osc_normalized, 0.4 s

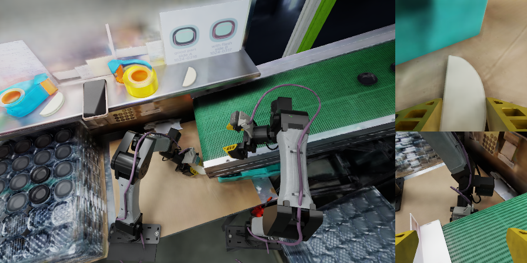R 262 -114 318, 16 86 -49, 98 -18 0, 78. L 276 -8 6, -26 -81 -52, -96 29 3, 37. Camera -90 -33 927, 52 3 -85, 3 -100 -2

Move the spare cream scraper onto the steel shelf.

[0.000, 0.000, 0.000, 0.000, 0.000, 0.000, -0.66, -0.001, 0.002, -0.004, 0.001, 0.008, -0.002, 0.35]
